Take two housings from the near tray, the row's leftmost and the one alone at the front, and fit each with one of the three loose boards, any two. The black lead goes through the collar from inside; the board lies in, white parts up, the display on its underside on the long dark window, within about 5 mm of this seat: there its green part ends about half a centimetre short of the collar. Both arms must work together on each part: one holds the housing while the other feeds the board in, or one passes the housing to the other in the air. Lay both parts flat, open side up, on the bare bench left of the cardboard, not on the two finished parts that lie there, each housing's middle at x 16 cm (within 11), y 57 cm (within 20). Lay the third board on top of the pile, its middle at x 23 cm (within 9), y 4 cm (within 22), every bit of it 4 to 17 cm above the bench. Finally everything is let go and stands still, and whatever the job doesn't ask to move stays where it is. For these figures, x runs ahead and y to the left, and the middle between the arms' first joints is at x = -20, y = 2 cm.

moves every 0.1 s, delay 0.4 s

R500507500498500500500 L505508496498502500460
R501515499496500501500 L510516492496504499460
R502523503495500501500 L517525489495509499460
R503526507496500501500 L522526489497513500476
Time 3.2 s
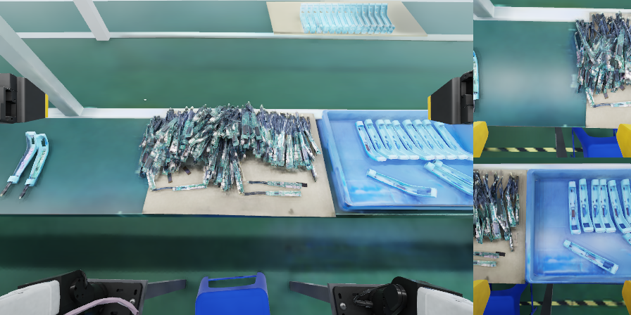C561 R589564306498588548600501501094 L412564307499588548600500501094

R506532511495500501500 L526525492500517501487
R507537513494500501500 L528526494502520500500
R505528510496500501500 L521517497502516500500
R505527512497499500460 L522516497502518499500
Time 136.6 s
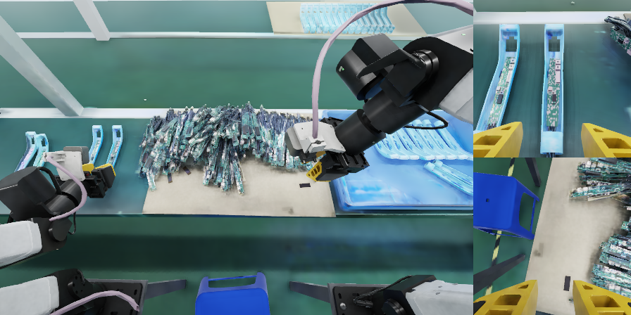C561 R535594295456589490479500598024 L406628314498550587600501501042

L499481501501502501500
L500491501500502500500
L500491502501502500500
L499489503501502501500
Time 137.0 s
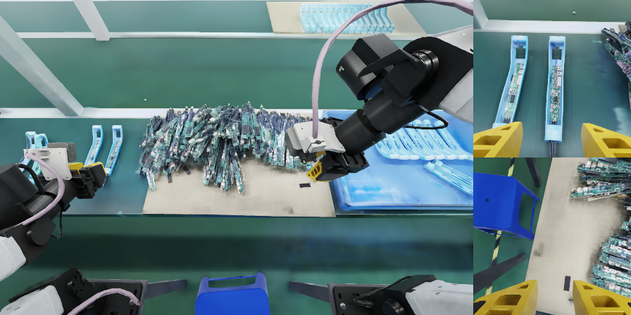C561 R535594295456589490479500598024 L405619311496551586600501503042

L500491503501502501500
L499489504502502501500
L499489504502502501500
L499489504502502501500
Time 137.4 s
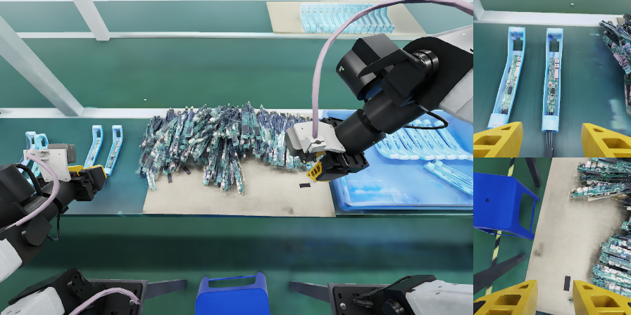C561 R535594295456589490479500598024 L406622309498556583600498503042

L498486506503502501500
L498485507504502502500
L497483508505502502500
L497483508505502502500
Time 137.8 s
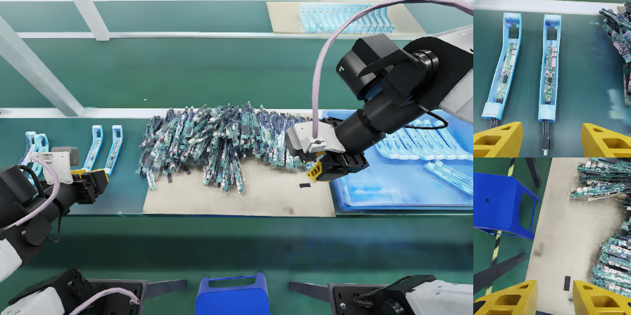C561 R535594295456589490479500598024 L407624307499559581600497503042

L497483508505502502500
L498486506504502502500
L499492504503501501500
L499497502
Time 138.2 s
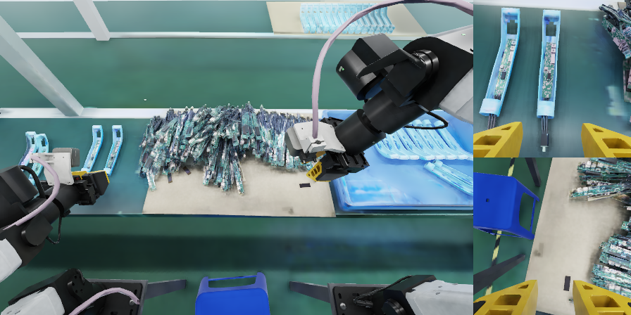C561 R535594295456589490479500598024 L407624307500559580600497503042

hold
hold
hold
hold
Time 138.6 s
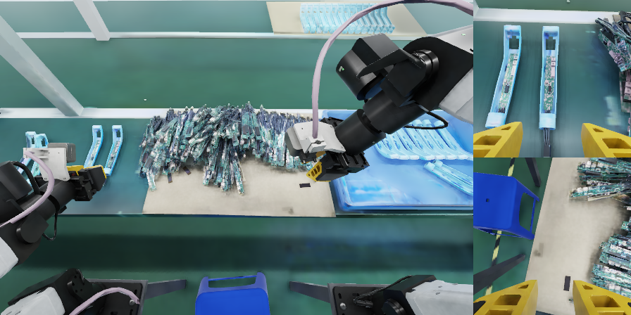C561 R535594295456589490479500598024 L406620309500556583600498501042

hold
hold
hold
hold
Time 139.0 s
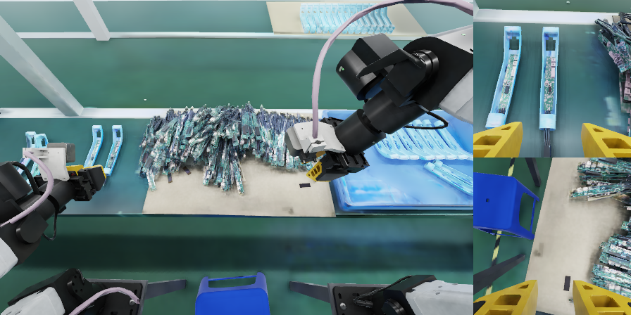C561 R535594295456589490479500598024 L406620309500556583600498501042

hold
hold
hold
hold
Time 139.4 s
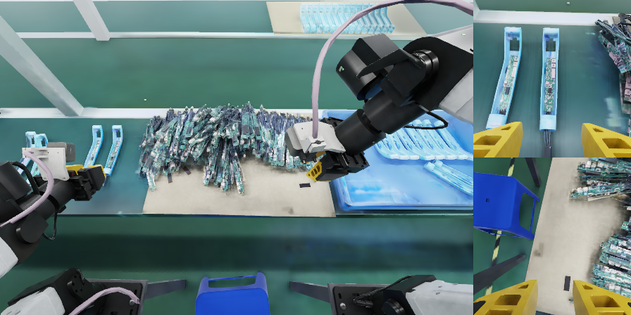C561 R535594295456589490479500598024 L406620309500556583600498501042

hold
hold
hold
hold
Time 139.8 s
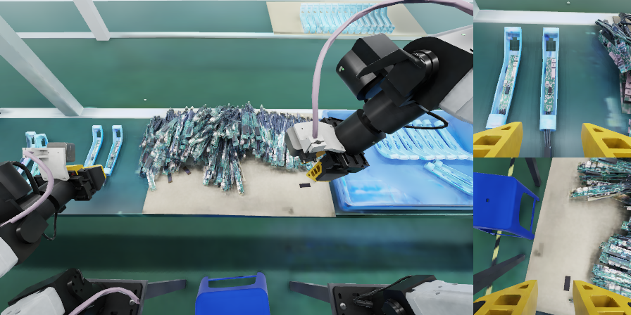C561 R535594295456589490479500598024 L406620309500556583600498501042

hold
hold
hold
hold
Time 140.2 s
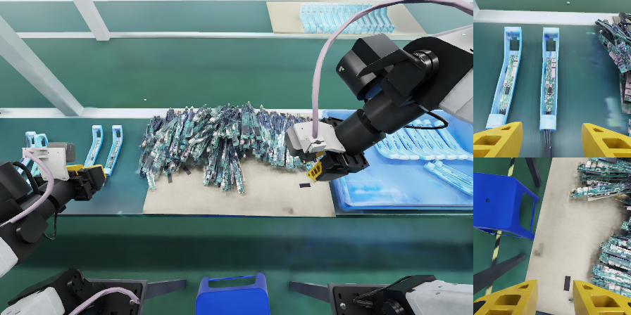C561 R535594295456589490479500598024 L406620309500556583600498501042

done
